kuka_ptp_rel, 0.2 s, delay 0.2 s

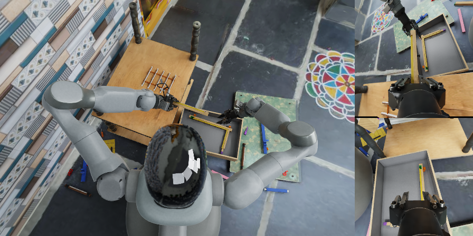R joints 33 38 -104 77 59 -6 -45, 471 -244 244, 0 52 -85, 96 -25 -15, 42. L joints 119 52 -67 -114 -47 13 9, 478 23 424, 36 -50 -79, -81 25 -53, 20. Camera -41 0 1533, 36 2 -93, 9 -100 2

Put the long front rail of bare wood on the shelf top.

R: PTP_REL {A1 -2.87, A2 0.04, A3 -0.21, A4 -2.33, A5 -1.37, A6 3.91, A7 2.68}
R: GRIP(43.1)
L: PTP_REL {A1 -0.67, A2 -2.32, A3 0.73, A4 0.95, A5 -2.53, A6 0.53, A7 1.54}
L: GRIP(0.0)
